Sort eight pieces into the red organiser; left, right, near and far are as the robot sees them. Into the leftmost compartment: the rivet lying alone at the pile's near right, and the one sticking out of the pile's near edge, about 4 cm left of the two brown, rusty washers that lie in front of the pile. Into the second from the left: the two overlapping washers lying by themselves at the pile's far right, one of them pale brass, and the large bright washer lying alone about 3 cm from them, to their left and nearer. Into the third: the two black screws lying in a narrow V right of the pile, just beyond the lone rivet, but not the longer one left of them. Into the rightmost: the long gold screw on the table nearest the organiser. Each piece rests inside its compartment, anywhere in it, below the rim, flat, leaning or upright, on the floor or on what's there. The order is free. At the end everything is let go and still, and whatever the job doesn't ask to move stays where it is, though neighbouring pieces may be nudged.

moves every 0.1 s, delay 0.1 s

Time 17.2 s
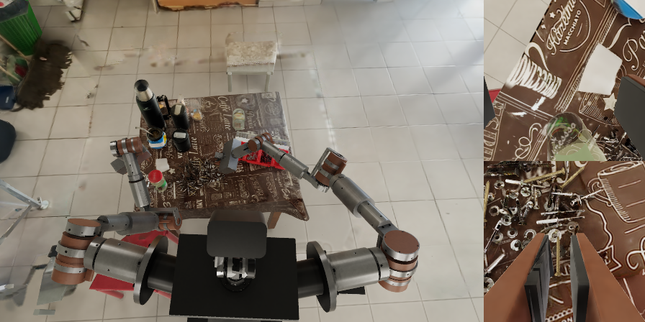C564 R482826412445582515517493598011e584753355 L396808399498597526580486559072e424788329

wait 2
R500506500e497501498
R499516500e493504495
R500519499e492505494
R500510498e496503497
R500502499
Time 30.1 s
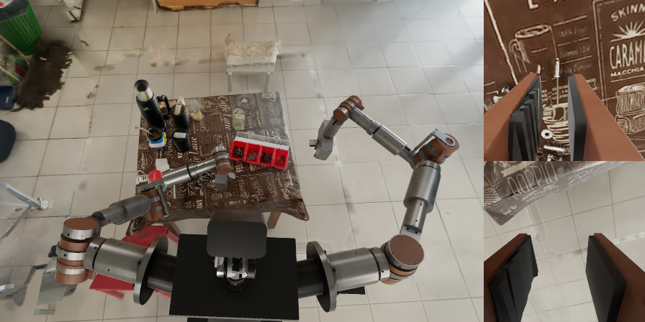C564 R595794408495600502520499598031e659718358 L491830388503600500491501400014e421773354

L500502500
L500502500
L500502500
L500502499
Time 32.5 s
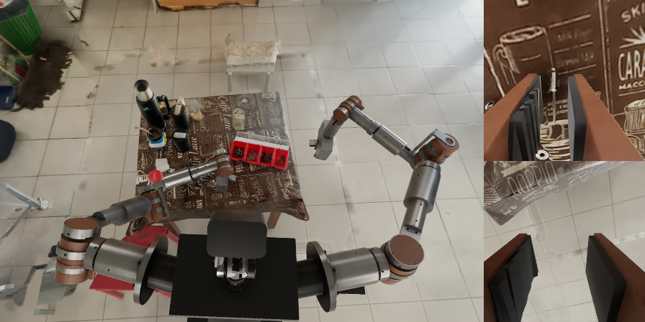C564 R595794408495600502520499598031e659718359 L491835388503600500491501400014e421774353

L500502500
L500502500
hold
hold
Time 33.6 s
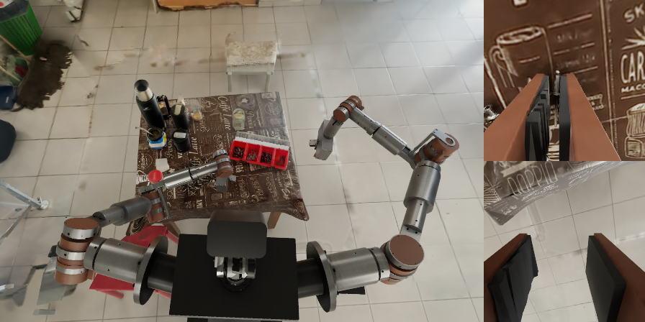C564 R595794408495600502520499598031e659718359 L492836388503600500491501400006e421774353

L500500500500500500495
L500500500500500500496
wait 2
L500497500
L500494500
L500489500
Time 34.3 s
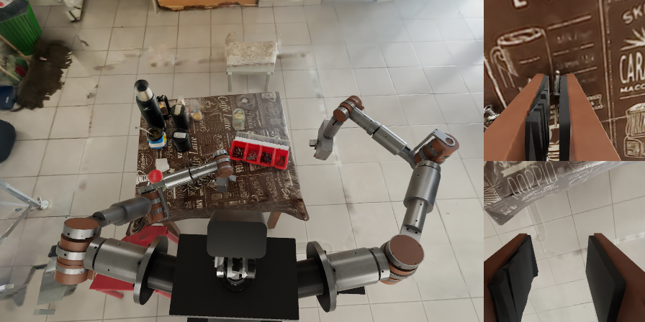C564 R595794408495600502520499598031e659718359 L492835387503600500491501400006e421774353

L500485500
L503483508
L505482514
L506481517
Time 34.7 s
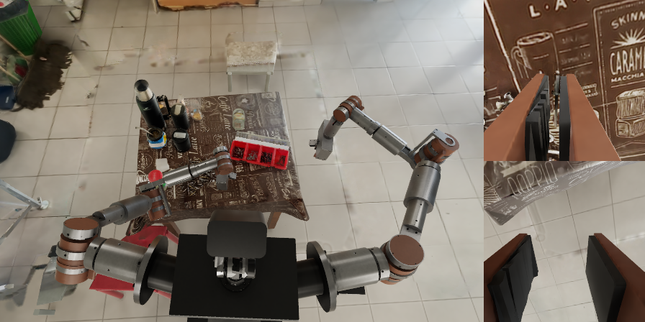C564 R595794408495600502520499598031e659718359 L492829389503600500491501400006e422772355

L506481517
L504489510
L502496503
hold
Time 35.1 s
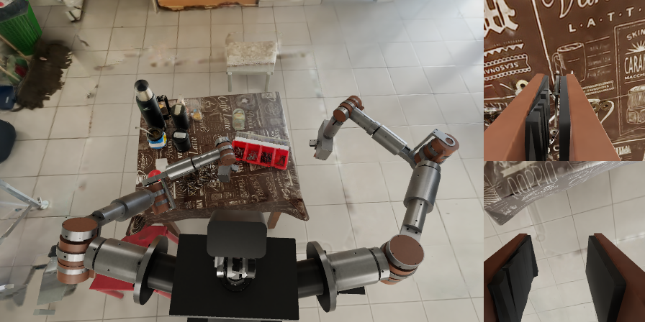C564 R595794408495600502520499598031e659718359 L494823395503600501491501400006e426766358

hold
L504501506501501499495e502497502
L512502522503503498495e507488507
L520501540506505496495e512476513
L522497553509506496495e515468516
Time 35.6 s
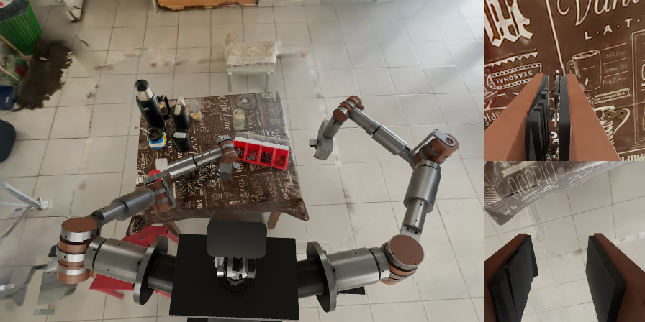C564 R595794408495600502520499598031e659718359 L498824401506600503488504401006e428763360

L518494558510505496495e516466515
L513492552509504497495e514470512
L506493534507503499495e509480507
L502496513503501500495e503493503
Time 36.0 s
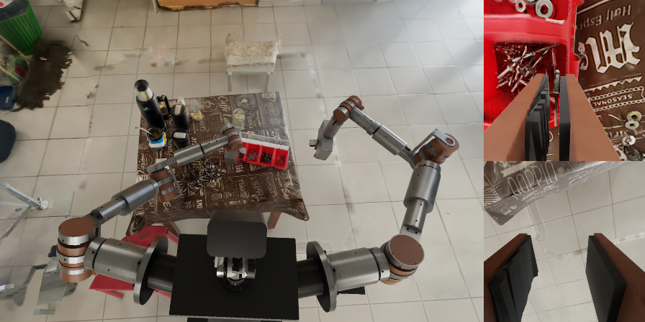C564 R595794408495600502520499598031e659718359 L505822422512598516481518403006e433751365

L500498502
hold
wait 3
L500506501
L501512501
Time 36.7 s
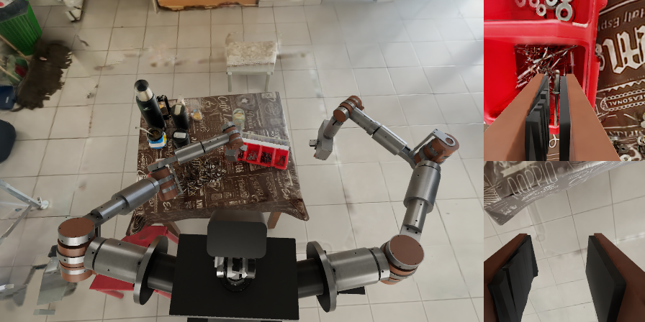C564 R595794408495600502520499598031e659718359 L506822424512598517481519404006e435749366

L501512501
L501512501
L501513501
L500509500
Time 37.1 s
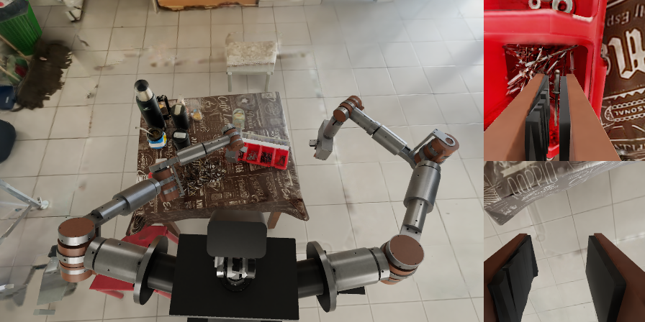C564 R595794408495600502520499598031e659718359 L506827425512598517481519404006e436750365

L500506500
L501506500
L501504500500500500514
L500501500500500500507
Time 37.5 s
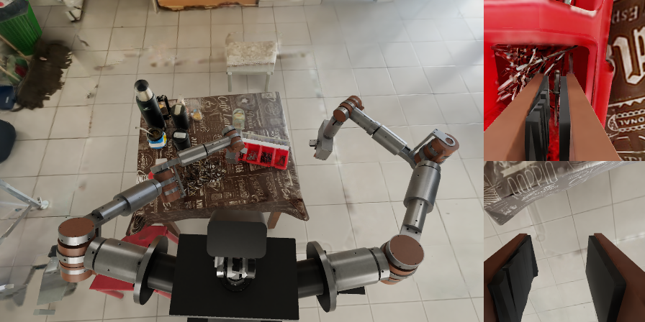C564 R595794408495600502520499598031e659718359 L506830425512598517481519404009e437750364

hold
hold
hold
hold
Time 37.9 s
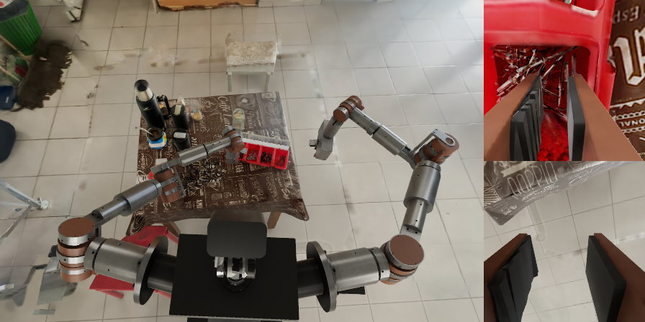C564 R595794408495600502520499598031e659718359 L507830425512598517481519404013e437750364

hold
L500495499
L499490498
L498481497
L496475496
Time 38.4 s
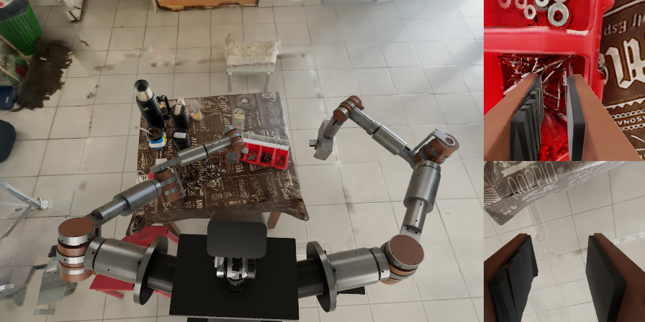C564 R595794408495600502520499598031e659718359 L508826423513598517480519404013e436750364

L494477493500500499508
L492481490500500499508
L495491494
L499498499
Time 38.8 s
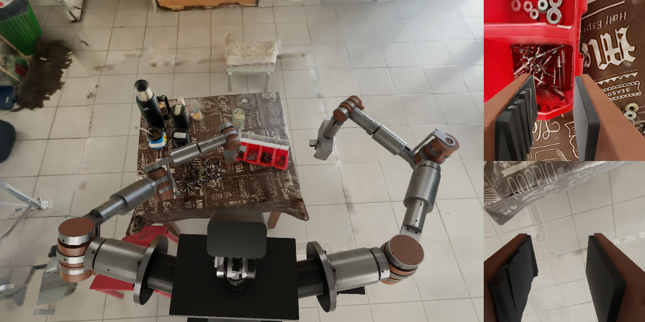C564 R595794408495600502520499598031e659718359 L505817421514598517481519404021e430752366

hold
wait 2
L493508490496502499500e492507499
L478524467488506497500e474524494
L465533451483509495500e460536489
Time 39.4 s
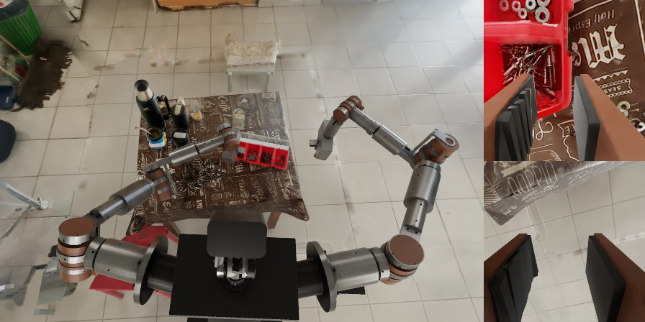C564 R595794408495600502520499598031e659718359 L503820416515598512478515404021e427754366

L469526459486507496500e465529489
L485512482494503498500e484512495
L496503497
hold
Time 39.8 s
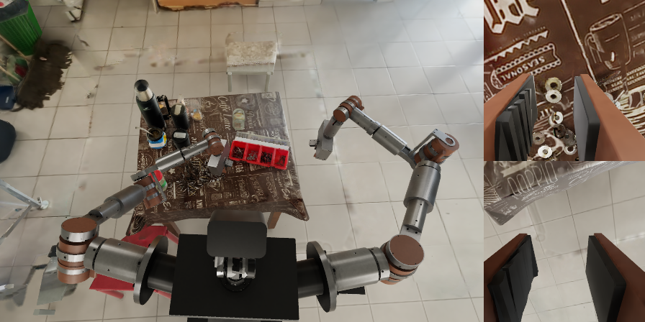C564 R595794408495600502520499598031e659718359 L491829404518598495471500404021e415764363

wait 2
L500506500e501501499
L500517500e502504497
L499519500e502505496
L499510499e502502498
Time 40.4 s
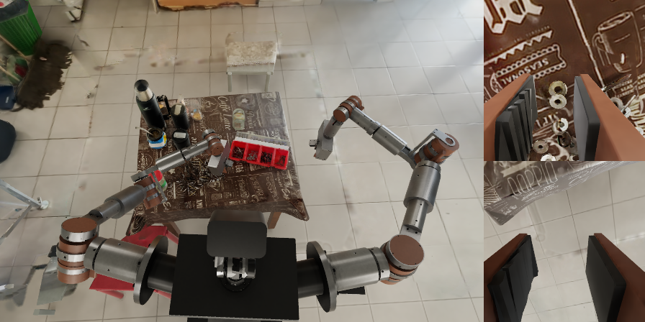C564 R595794408495600502520499598031e659718359 L492832405519598495471501404021e415764363

hold
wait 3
L501501500
hold
L501502500
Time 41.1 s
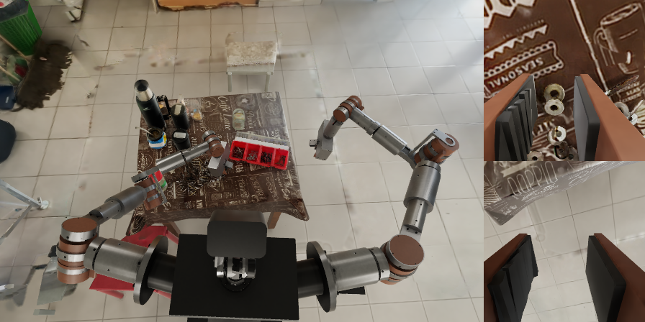C564 R595794408495600502520499598031e659718359 L492834404519598495471501404021e416765362

L501503501
L500502501
L500502500
L500503500
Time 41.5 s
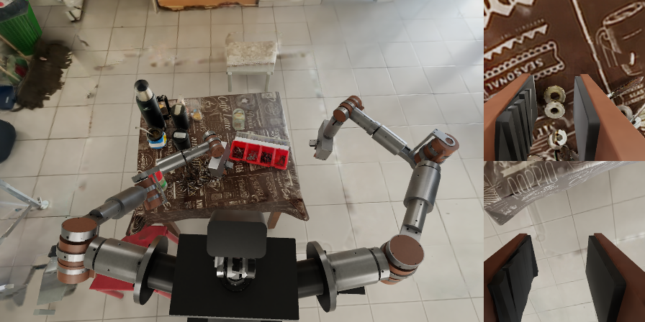C564 R595794408495600502520499598031e659718359 L492835404519598495471500404021e416765362

L500503500
L500503500
L500503500
L500503499
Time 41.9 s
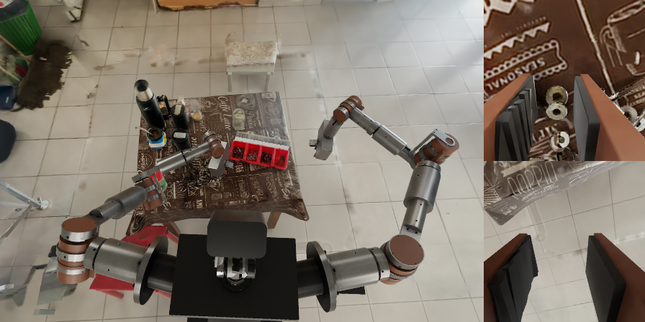C564 R595794408495600502520499598031e659718359 L492836405519598495471501404021e416765362

hold
hold
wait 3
L500501501
L501502500
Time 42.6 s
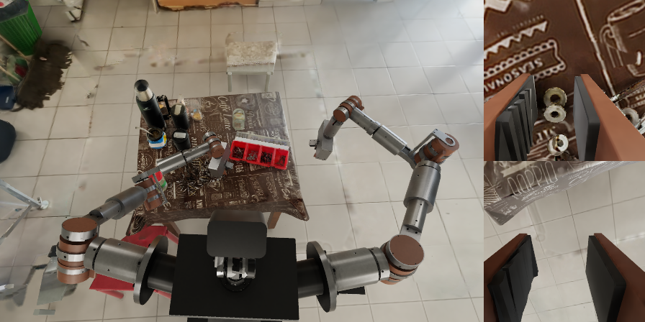C564 R595794408495600502520499598031e659718359 L492836405519598495470501404021e416766362

L501501500500499500479
L500500500500499500479
L499500500500499500488
L499499499500500500488
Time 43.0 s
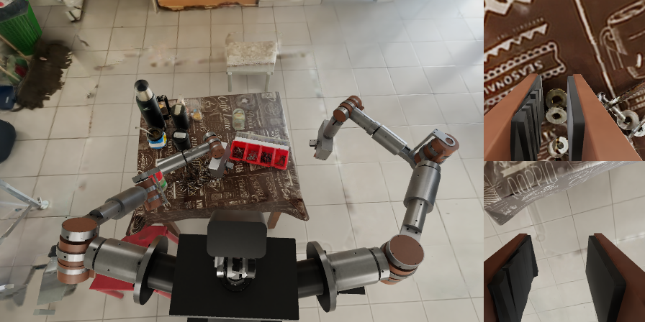C564 R595794408495600502520499598031e659718359 L492836404519598495471501404013e416766361

L500500500500500500488
L500498500
L500494500
L500489500
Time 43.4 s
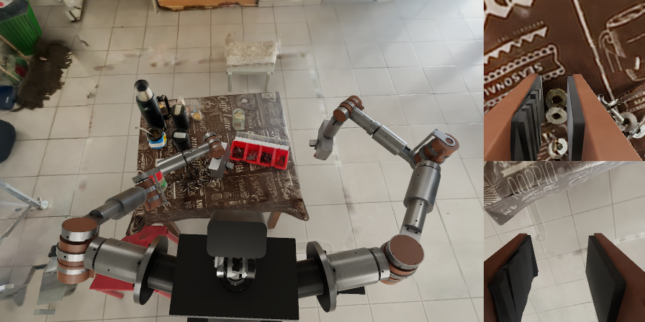C564 R595794408495600502520499598031e659718359 L492836404519598495471501404013e416766361

L500485500
L500479501
L500475500
L500473501
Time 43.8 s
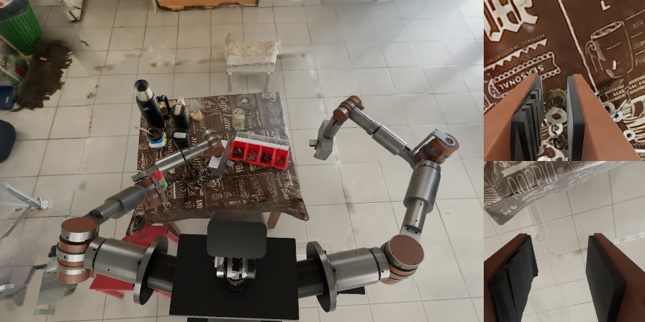C564 R595794408495600502520499598031e659718359 L493829403519598495471501404013e416764363

L501473501
L501484501
L501495501
hold
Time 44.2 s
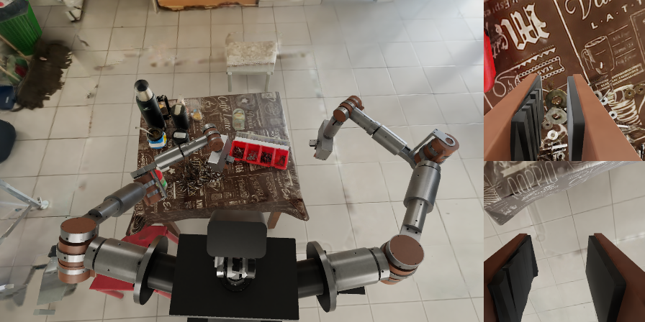C564 R595794408495600502520499598031e659718359 L493820404520598496470502405013e416761365

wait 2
Le501499500
L501501502500497500490e502500500
L503502504501493501490e503500499
L505503505501491501490e504501499
L506503507502489500490e504502498
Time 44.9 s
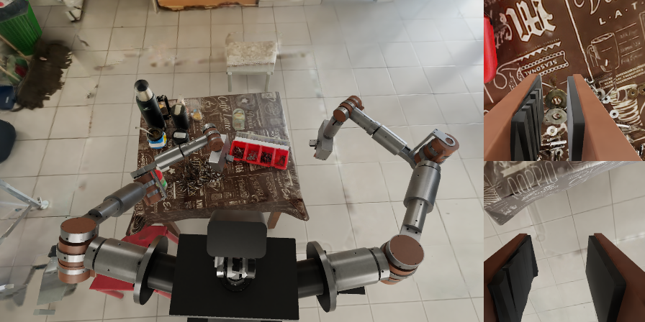C564 R595794408495600502520499598031e659718359 L493821406519598497478501402013e416761365

L507503508503486499490e504503497
L509503509503483499490e505504496
L510503510503482499490e508503496
L512502511503481498490e508503496
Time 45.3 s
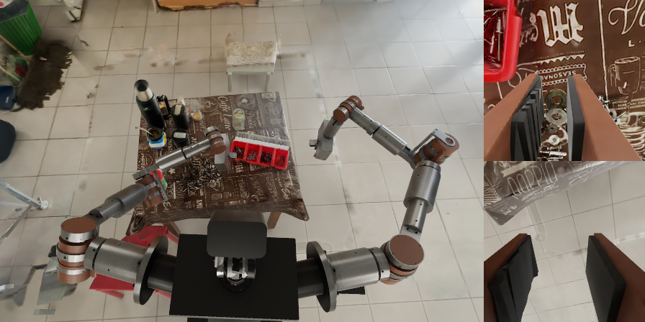C564 R595794408495600502520499598031e659718359 L496822410520598506501506400013e418763363

L512502511504479497490e508504496
L513501512504478496490e508504495
L514501512504478495490e509504495
L515499512504478494490e509503495
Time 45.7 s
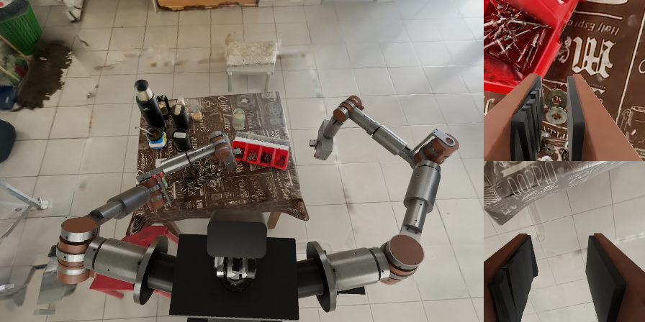C564 R595794408495600502520499598031e659718359 L501822415521596518534510406013e421764361

L515498511504478493490e509503495
L517497511504478492490e510503494
L517496510503478492490e511503494
L517495509503479491490e510503494
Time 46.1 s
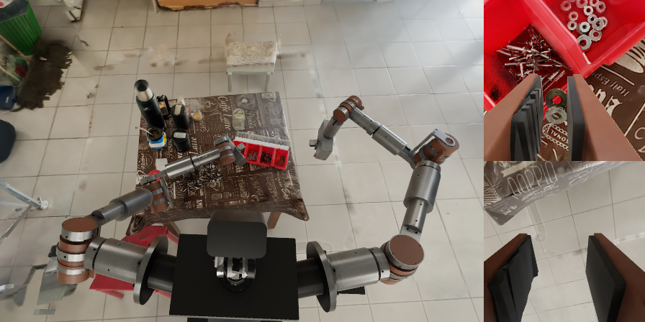C564 R595794408495600502520499598031e659718359 L508821420523592531565509424013e424766359

L518494509504481490490e508504494
L517494508503482489490e507504494
L516493506502483489490e507503495
L515492505502485490490e507503495
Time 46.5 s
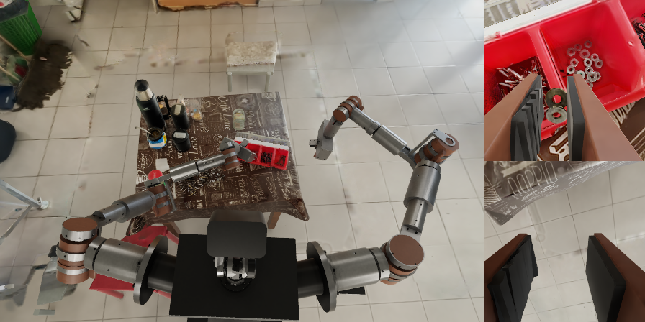C564 R595794408495600502520499598031e659718359 L516818423527586542585499447013e428767357

L515492505502487490490e506503495
L514493503502488490490e505503496
L512494502502489491490e505502496
L510494502501491493490e505501497
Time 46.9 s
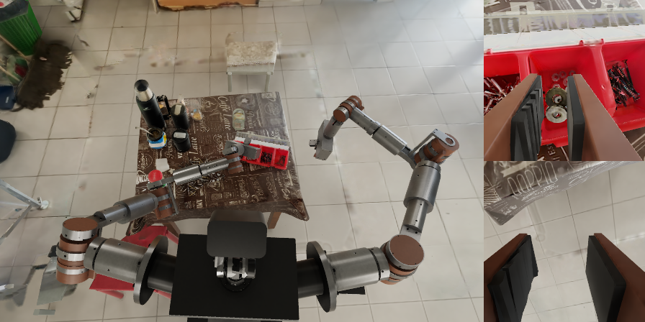C564 R595794408495600502520499598031e659718359 L522815425531581550593487465013e430768355

L508495502501494494490e504501498
L507496501501496496490e502501498
L504499500500498498490e502500499
Le501500499
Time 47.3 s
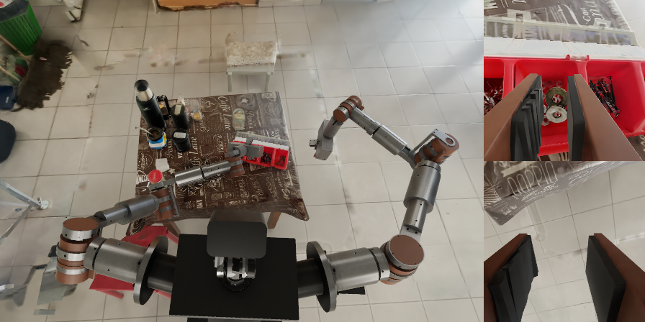C564 R595794408495600502520499598031e659718359 L525813426532578554594480473013e432769354

hold
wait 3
L500506500
L500512500
L499513500
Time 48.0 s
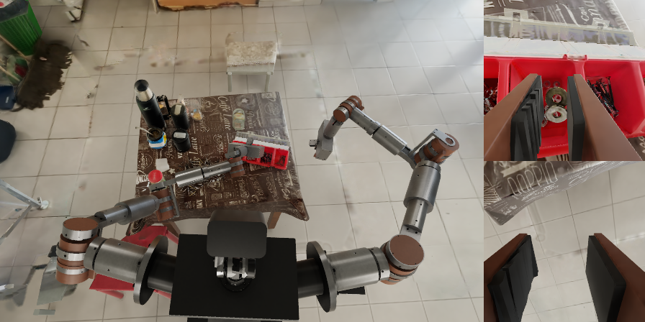C564 R595794408495600502520499598031e659718359 L525815426533578554594480472013e432769353

L499513500
L500513500
L500512499
L500512499
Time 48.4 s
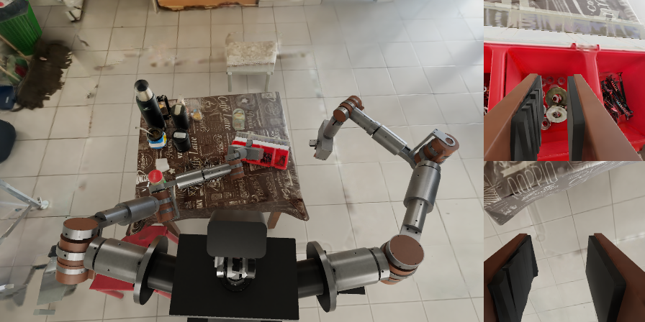C564 R595794408495600502520499598031e659718359 L525820426533578554594479473013e432770352

L500514500
L500512500
L500512500
L499514500
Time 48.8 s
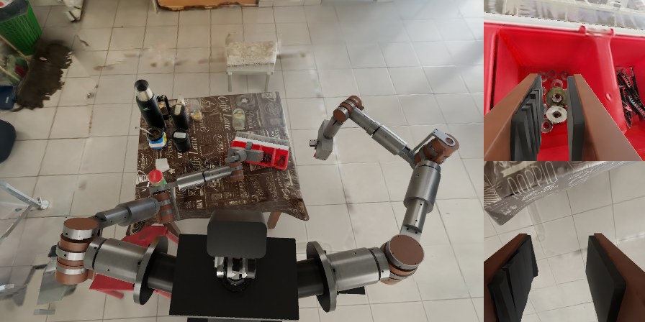C564 R595794408495600502520499598031e659718359 L525825426533578554594479473013e432771351

L499510499
L500507499
L500506500
L500504500500499500514
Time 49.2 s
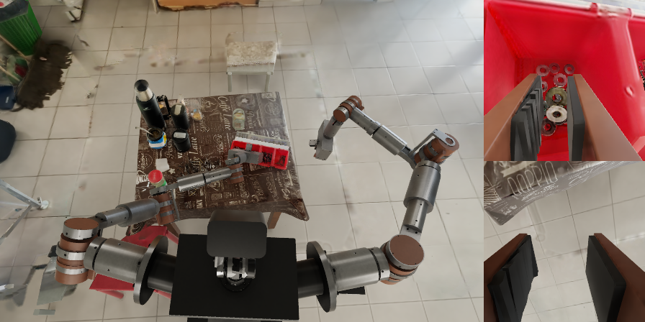C564 R595794408495600502520499598031e659718359 L525829426533578554594479473013e432772350

L500501500500499500507
hold
hold
hold
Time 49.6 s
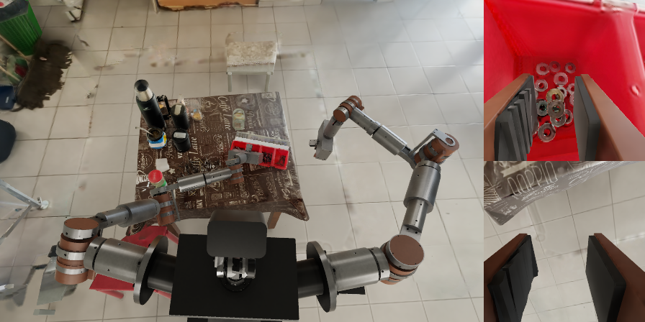C564 R595794408495600502520499598031e659718359 L525830426532578554594479473021e433772350

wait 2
L498494495
L495488491
L491477484
L487469478
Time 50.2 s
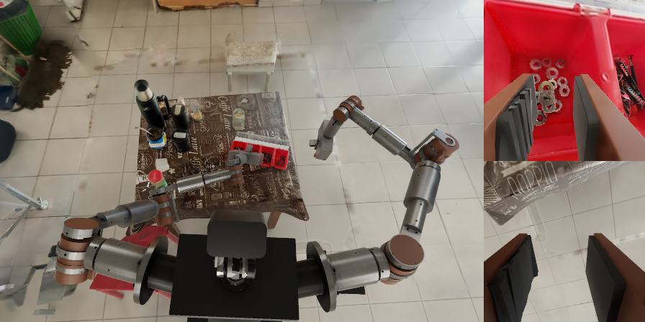C564 R595794408495600502520499598031e659718359 L525825422533577554594479473021e431774349

L492482486
L498496497e498505495
Le501503496
hold
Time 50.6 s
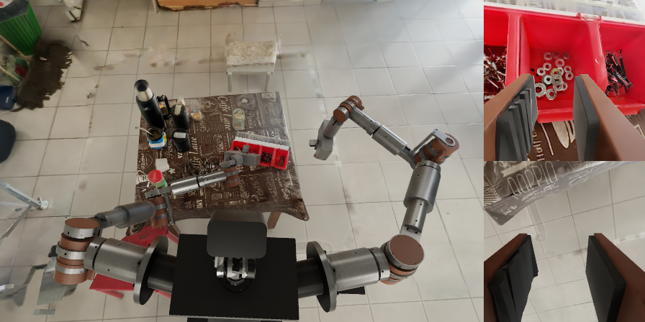C564 R595794408495600502520499598031e659718359 L521819418532578554594479473021e427776348

hold
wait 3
L492503497499500502500e496502500
L472510491495501507500e488506499
L449516482490502512500e479509497
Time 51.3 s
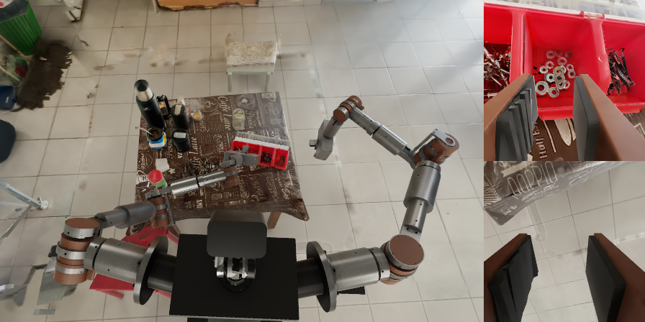C564 R595794408495600502520499598031e659718359 L519820417531579552594481473021e426777348

L435518475487503515500e473511496
L435515470486505515500e472511496
L444510471488506512500e476509496
L464505481492505507500e483506496
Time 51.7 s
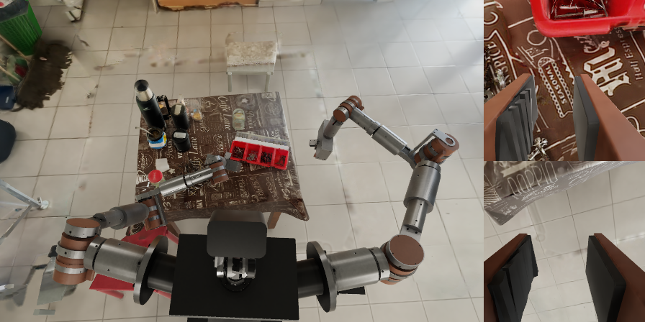C564 R595794408495600502520499598031e659718359 L493826407514592536595497469021e417781347

L486502493497502503500e493502499
L497501499
hold
hold
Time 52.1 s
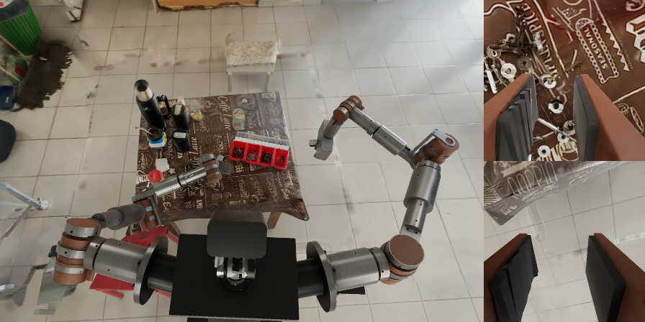C564 R595794408495600502520499598031e659718359 L485828404510594531594501466021e413782346

hold
L500506500e499502498
L500516500e498504495
L500519499e498505495
L499510499e498503497
L499502500
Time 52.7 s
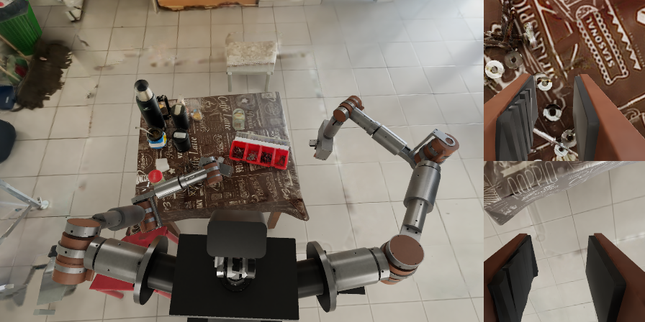C564 R595794408495600502520499598031e659718359 L486833404510595531594501466021e412783345

hold
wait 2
L500501500
L499502501
L499502502
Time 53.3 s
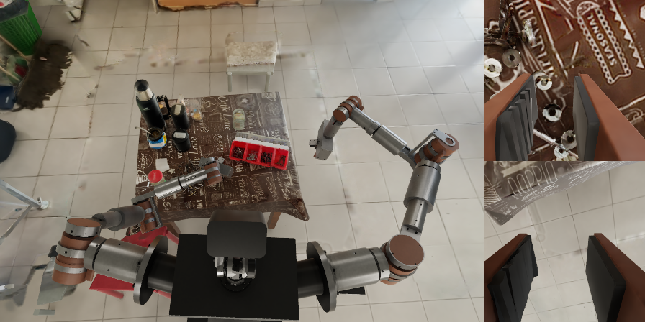C564 R595794408495600502520499598031e659718359 L486833404510595531594501466021e412783345

L499502502
L499502501
L499502501
L500502501
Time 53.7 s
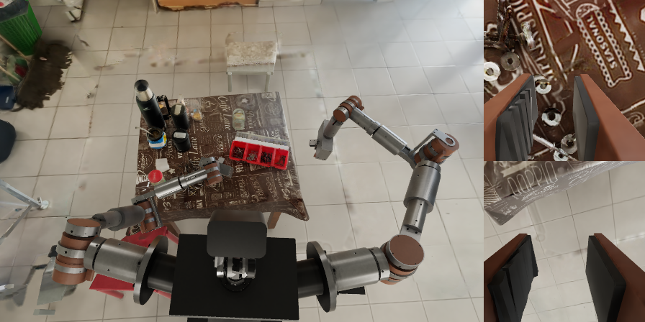C564 R595794408495600502520499598031e659718359 L486834404510594531594501466021e412783345

L500502500
L500502500
L500503500
L500503500
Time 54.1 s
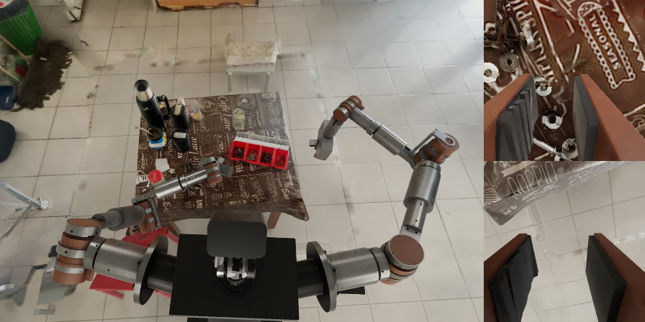C564 R595794408495600502520499598031e659718359 L486834404510594531594501466021e412783345

L499503500
L500503500
hold
hold
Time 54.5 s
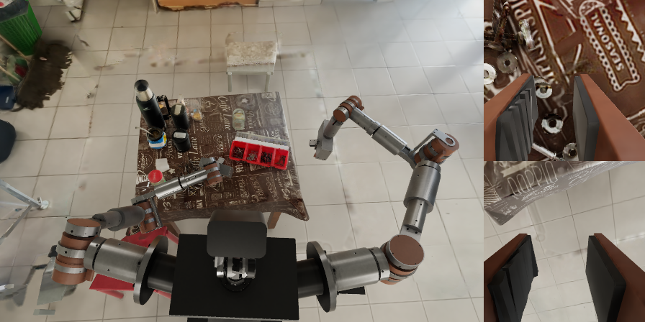C564 R595794408495600502520499598031e659718359 L486835405511594531594501466021e412783345

hold
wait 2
L500500500500500500480
L500500500500500500480
hold
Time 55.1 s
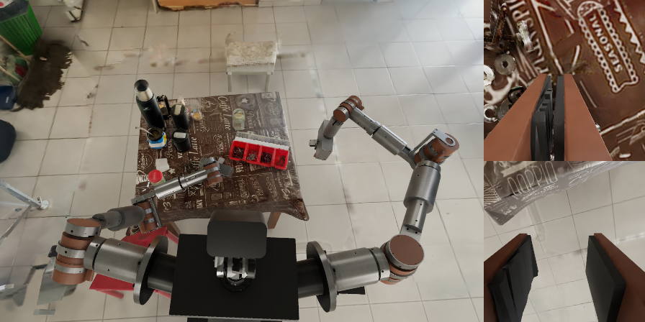C564 R595794408495600502520499598031e659718359 L486835405511594532594500466002e412783345

hold
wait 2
L500497500
L500494500
L500489500
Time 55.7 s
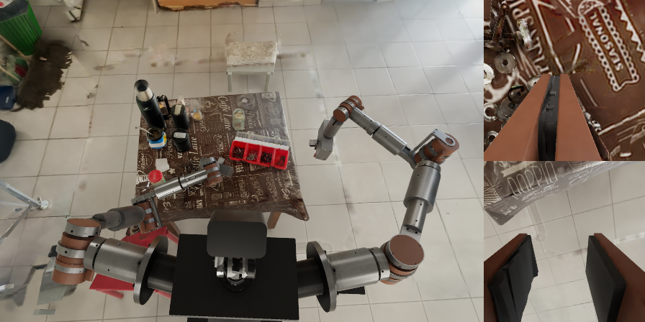C564 R595794408495600502520499598031e659718359 L486835405511594531594501466000e412783345

L500485500
L510478505
L518474510
L523472513
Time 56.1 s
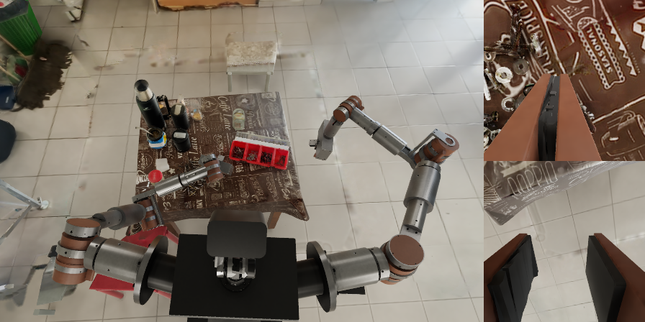C564 R595794408495600502520499598031e659718359 L487829406510595531594501466000e414781347

L522472513
L513483507
L505494502
Le497498503
